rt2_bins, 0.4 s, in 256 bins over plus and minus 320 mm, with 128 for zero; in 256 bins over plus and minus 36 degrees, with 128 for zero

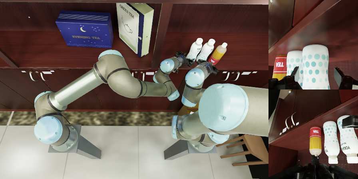R 391 -457 215, 65 -60 -48, 68 74 0, 0. L 571 -409 67, 60 -68 -41, 75 66 0, 72. Camera -181 1 947, 48 -1 -88, 0 -100 1

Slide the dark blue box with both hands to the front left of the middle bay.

0 128 128 128 128 128 128 254 124 132 134 128 128 128 43
